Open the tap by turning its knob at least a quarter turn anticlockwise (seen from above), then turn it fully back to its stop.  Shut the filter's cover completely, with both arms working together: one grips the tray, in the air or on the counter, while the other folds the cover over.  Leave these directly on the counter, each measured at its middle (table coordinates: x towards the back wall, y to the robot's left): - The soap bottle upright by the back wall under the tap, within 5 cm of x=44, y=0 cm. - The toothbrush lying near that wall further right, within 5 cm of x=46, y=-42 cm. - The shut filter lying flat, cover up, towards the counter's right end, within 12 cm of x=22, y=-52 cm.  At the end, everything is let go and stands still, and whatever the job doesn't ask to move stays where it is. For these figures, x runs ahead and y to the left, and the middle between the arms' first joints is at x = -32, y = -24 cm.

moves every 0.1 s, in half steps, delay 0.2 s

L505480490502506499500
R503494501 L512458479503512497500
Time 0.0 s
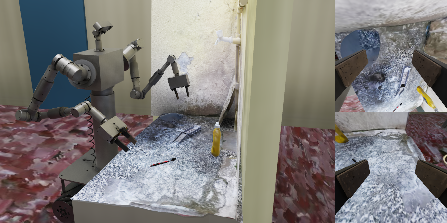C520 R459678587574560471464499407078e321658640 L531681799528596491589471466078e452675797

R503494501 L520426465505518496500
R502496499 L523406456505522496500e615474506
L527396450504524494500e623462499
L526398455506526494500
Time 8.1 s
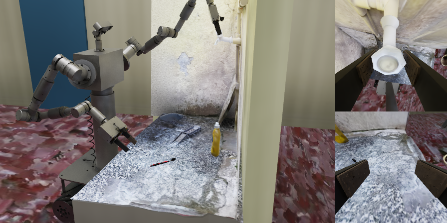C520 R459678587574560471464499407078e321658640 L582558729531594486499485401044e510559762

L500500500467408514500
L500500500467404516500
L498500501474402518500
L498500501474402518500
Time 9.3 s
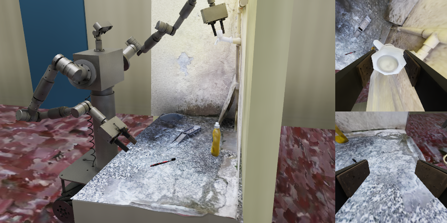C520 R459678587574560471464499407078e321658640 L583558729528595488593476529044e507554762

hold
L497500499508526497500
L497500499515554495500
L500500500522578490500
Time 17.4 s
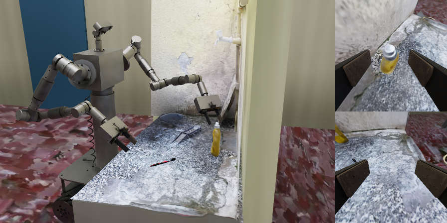C520 R459678587574560471464499407078e321658640 L573674653529568433408500460064e496645773

L508514487502500499494
L508512487500500500495
L505510485
L504508488
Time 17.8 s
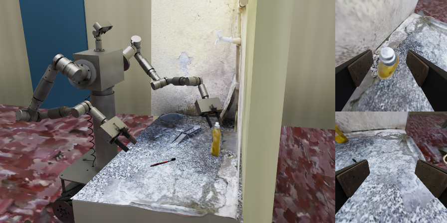C520 R459678587574560471464499407078e321658640 L574678649528569433408499460057e497643771

L502506493
L501504496
L501502497500500500492
L501500497500500500492
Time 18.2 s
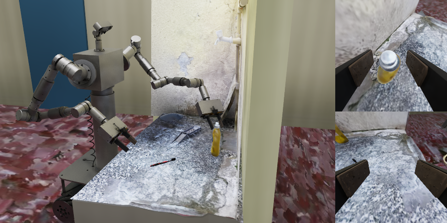C520 R459678587574560471464499407078e321658640 L575679648529568433408499460056e498641770

L499500498500500500484
L500500500500500500484
L500500500500500500484
L500500500500500500484
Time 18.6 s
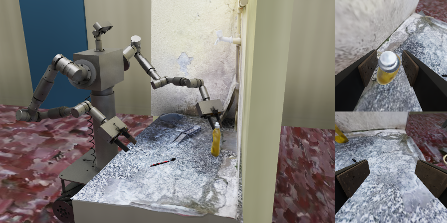C520 R459678587574560471464499407078e321658640 L575679647529568433408499460037e498641770

L500500500500500500484
L500500500500500500484
L500500500500500500492
L500500500500500500492
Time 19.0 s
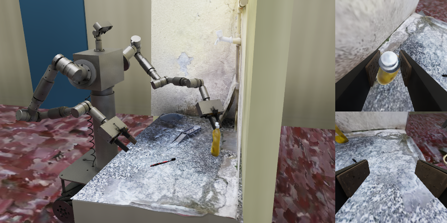C520 R459678587574560471464499407078e321658640 L575679648529568433408499460030e498641770

L500484500500500500492
L500466500
L500460500
L502456499
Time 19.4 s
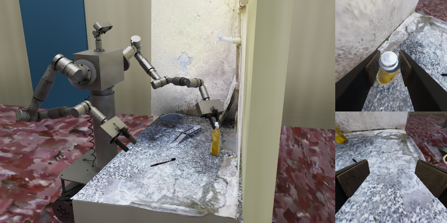C520 R459678587574560471464499407078e321658640 L574677648528569433408499460030e498641770

L500458500
L502458499
L501474497
L502490499
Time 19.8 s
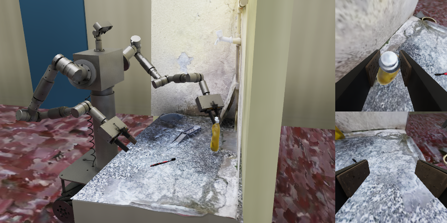C520 R459678587574560471464499407078e321658640 L574669648528569433408499460030e499639769

hold
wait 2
L508500512500498500490e499506504
L530504549500488500490e494526519
L559508600500474500490e486550539
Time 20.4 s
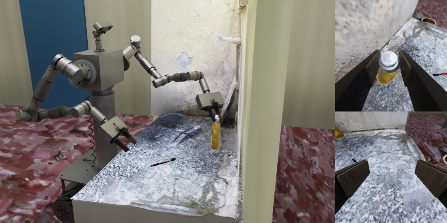C520 R459678587574560471464499407078e321658640 L574668648528569433408499460030e499640771

L583514651500460500490e477566555
L597522695500450500490e468574565
L595524725500446500490e460572567
L580524731502446499490e459564563
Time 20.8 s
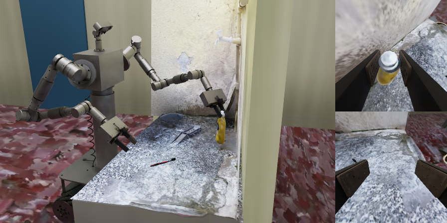C520 R459678587574560471464499407078e321658640 L591669677545569443423499437030e495650779

L558520698503454501490e465548551
L531514629503472501490e477528531
L510504552500488500490e489512512
L501500510
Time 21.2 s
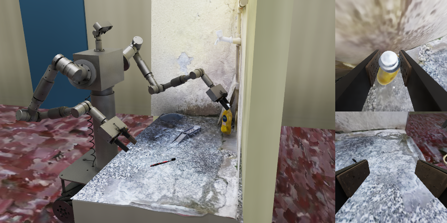C520 R459678587574560471464499407078e321658640 L604672717561569462447500415030e489660789

hold
hold
hold
L500506500
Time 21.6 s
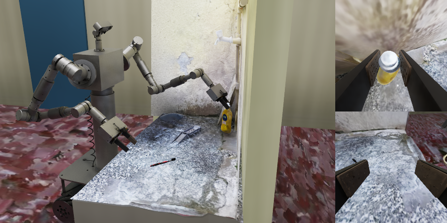C520 R459678587574560471464499407078e321658640 L604673718561569462448499415030e488661790

L500512500
L500512500
L500512500
L500512500
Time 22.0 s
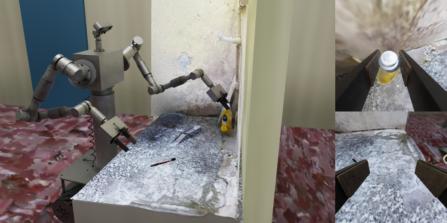C520 R459678587574560471464499407078e321658640 L604674718562569462448500415030e487662790

L500510500
L500508500
L500508500
L500508500
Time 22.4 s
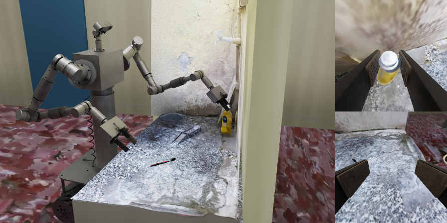C520 R459678587574560471464499407078e321658640 L604676718561569462448500415030e487662791

L500506500
L500506500
L500504500
L500504500
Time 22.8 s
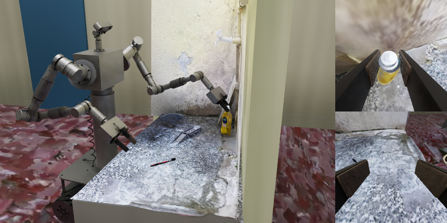C520 R459678587574560471464499407078e321658640 L604678718561569462448500415030e486662791

L500504500
L500506500
L500506500
L500504500
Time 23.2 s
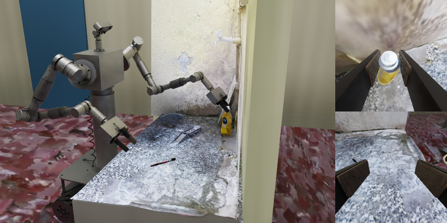C520 R459678587574560471464499407078e321658640 L604679718562569462448500415030e486663791

L500504500
L500506500e504502511
L500506500e504502511
L501506502
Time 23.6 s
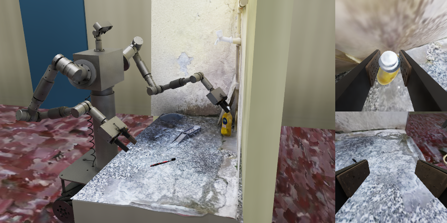C520 R459678587574560471464499407078e321658640 L604679718562569462448500415030e486663791

hold
hold
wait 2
L500500500500502500531
L500500500500502500531
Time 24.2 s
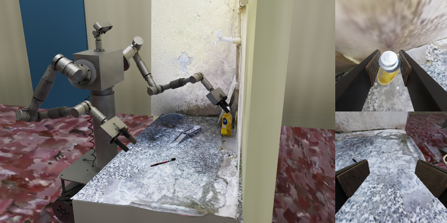C520 R459678587574560471464499407078e321658640 L604679717562569461448499415030e486663792

L500500500500500500516
hold
hold
hold
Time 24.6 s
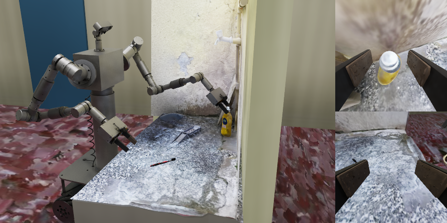C520 R459678587574560471464499407078e321658640 L604679717562568461447500415061e486663793

L487490507
L476478515
L459462527500500500507
L446452532500500500507
L442450533500500500508
L441450536500502500506
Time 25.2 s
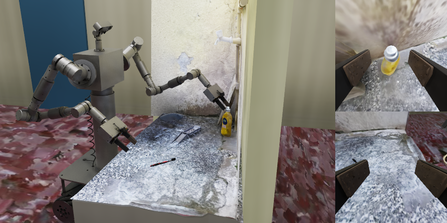C520 R459678587574560471464499407078e321658640 L597671723562568461447500415067e483665794

L441448536500502500507
L443448535500500500505
L466472518e499504515
L491494505e507500513
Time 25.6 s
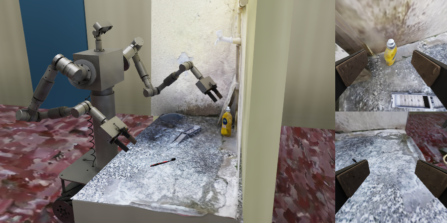C520 R459678587574560471464499407078e321658640 L584659730562568461447499415078e479668795

hold
hold
hold
R505510507501496502500e504504494
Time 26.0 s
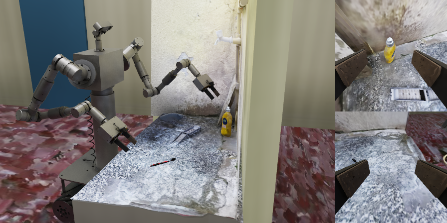C520 R459678587574560471464499407078e322659639 L583659730562568461447499415078e479668797

R521536522503486508500e521518476
R543566542505474515500e544536450
R560586561505462521500e568548429
R570594573505452526500e589552415
R572590576502444529500e607550407
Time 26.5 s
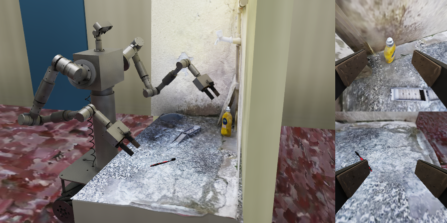C520 R467691595571569486482499402078e330664630 L583659730562568461447499415078e479668797

R568578571497442529500e620540407
R563562558496442525500e622526412
R553546543495448523500e619514422
R542528528495456521500e607504437
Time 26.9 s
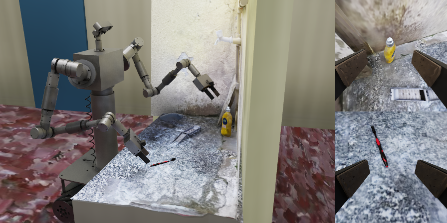C520 R480709610555583514525500403078e351672613 L583659730562568461447499415078e479668797

R531514516495466515500e585498453
R522504507496480508500e552498473
R509502501497492503500e522498490
R502500499
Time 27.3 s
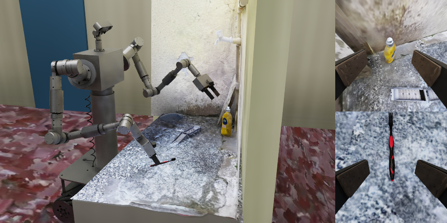C520 R487713615540589523548501412078e368673602 L583659730562568461447499415078e479668797

hold
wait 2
R501502502500500500495
R503504501500500500495
R503506503500500500491
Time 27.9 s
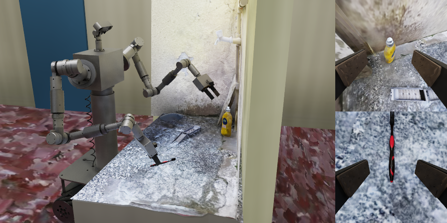C520 R487713615540589523548501413075e370673602 L583659730562568461447499415078e479668797

R503508503500500500492
R503506501
R503504501500500500490
R503506501500500500495
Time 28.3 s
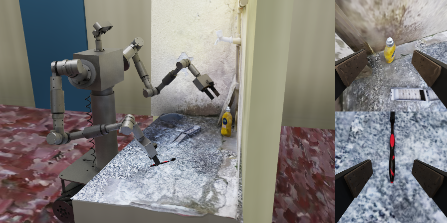C520 R487715615539589522548501413067e370673602 L583659730562568461447499415078e479668797

R503506503500500500495
R503506503500500500495
R503504501
R503506501502500499491
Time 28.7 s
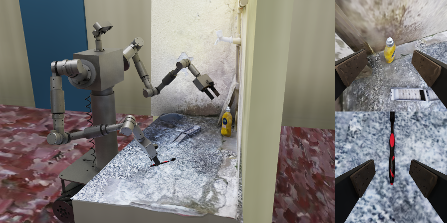C520 R487716615539589522548501413056e371673602 L583659730562568461447499415078e479668797

R503506503502500499495
R503506503
R503506501
R503506501
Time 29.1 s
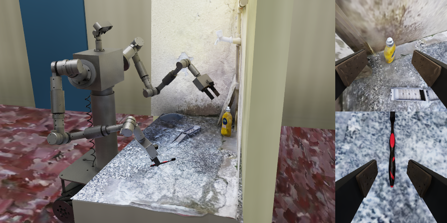C520 R488717615539589523548501413050e371673602 L583659730562568461447499415078e479668797

R503506501500500500495
R503506501500500500495
R503506503500498500494
R503506503
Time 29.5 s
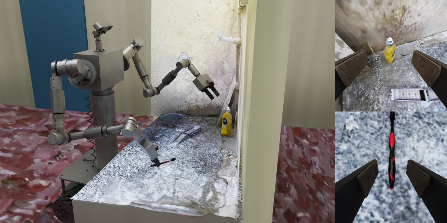C520 R488718616539589523548501412046e371673603 L583659730562568461447499415078e479668797

R503504501
R503504501500500500495
R503506503500500500495
R503508503
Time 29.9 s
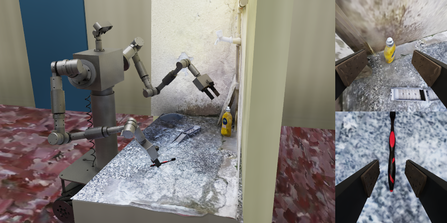C520 R489719616539589523549501413039e371673603 L583659730562568461447499415078e479668797

R503506501
R501504502
R500500500
hold
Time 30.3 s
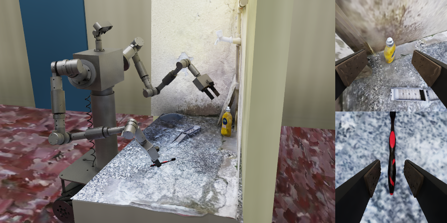C520 R489720616539589523549501413038e372673603 L583659730562568461447499415078e479668797

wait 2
R500500500500500500495
R500500500500500500495
R500502500500500500490
R500502500500500500490
R501498502500500500490
R499500503500500500490
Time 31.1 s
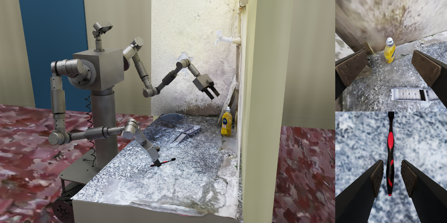C520 R490720616540589523549501413025e372674603 L583659730562568461447499415078e479668797

R498502501500500500490
R500500500500500500491
R500498500500500500493
R500500500500500500493
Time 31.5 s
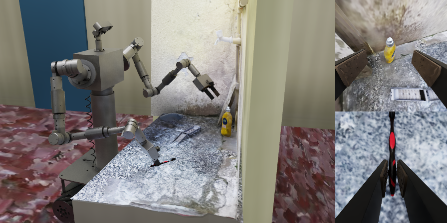C520 R490720616540589523549501413013e372674603 L583659730562568461447499415078e479668797

R500500500500500500495
R500500500500500500495
R500484500500500500505
R500470500
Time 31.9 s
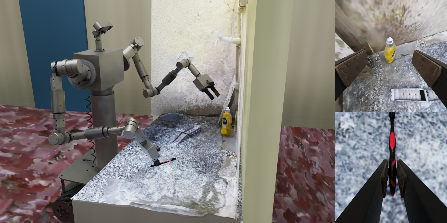C520 R490720616540589523549501413013e372673603 L583659730562568461447499415078e479668797

R502444499
R502424499
R502452499
R502488499
